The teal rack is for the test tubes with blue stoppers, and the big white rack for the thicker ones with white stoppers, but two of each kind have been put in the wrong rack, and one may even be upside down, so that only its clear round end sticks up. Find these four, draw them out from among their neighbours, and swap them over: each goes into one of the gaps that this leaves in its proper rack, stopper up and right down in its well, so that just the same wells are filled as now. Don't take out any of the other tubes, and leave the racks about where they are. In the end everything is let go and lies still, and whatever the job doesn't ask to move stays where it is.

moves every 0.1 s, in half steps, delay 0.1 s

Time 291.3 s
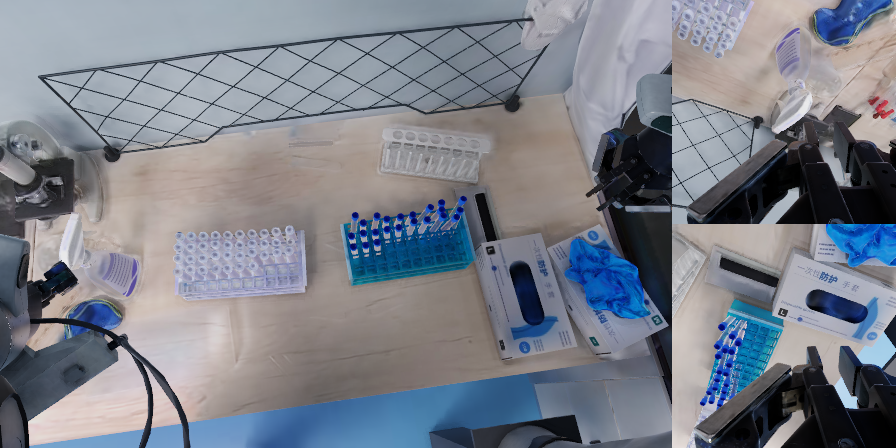C570 R599675321479597487551500414021e608586212 L409659283476590535419502441020e450609142

hold
L501504504
L501504504
L501504504
L501504504
L501504504
L501504504
L501502504
L501502504
L501502504
L503500505
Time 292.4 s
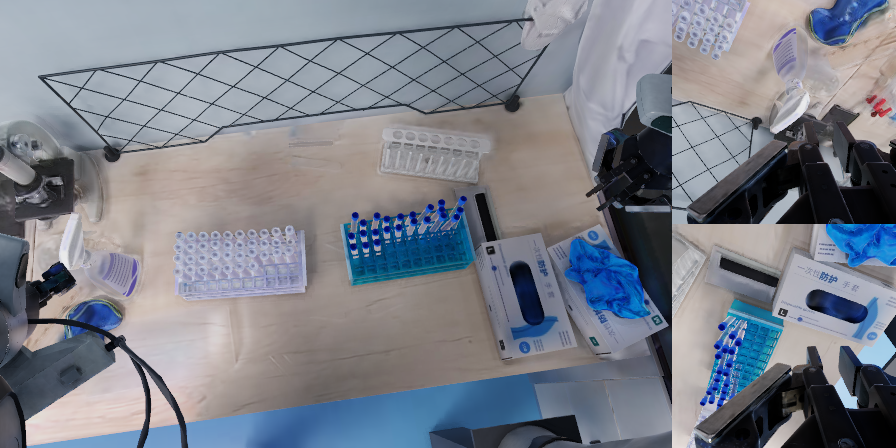C570 R599675321479597487551500414021e608586212 L409659282475591534419500441020e450609142

L503500505
L503498505
L503498505
L503498505
L503500505
L503500505
L503500505
L501500504
L501500502
L501500502
hold
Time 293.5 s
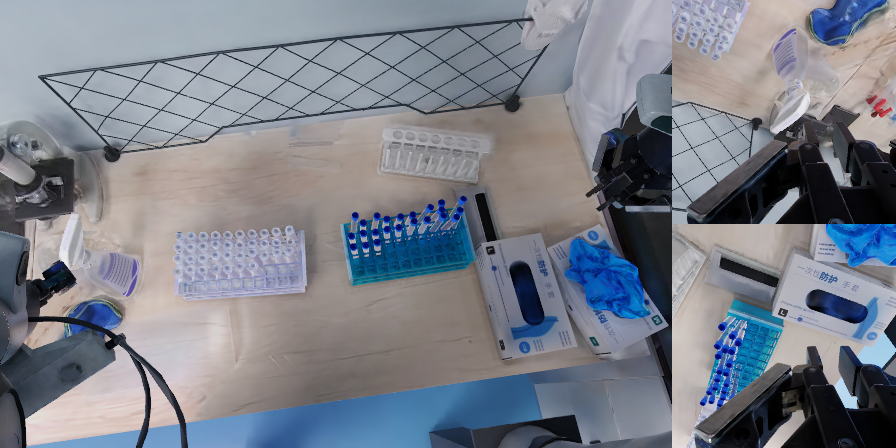C570 R599675321479597487551500414021e608586212 L409659283476591534419500442020e450608143

hold
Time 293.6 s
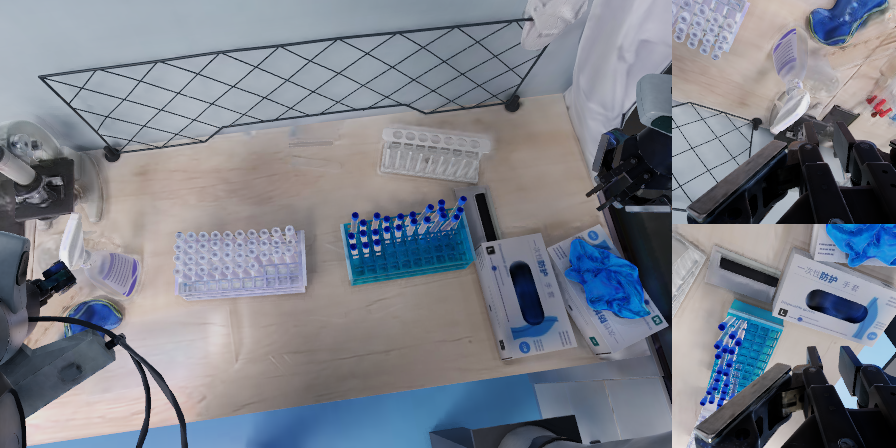C570 R599675321479597487551500414021e608586212 L409659283476591534419500442020e450608143

done
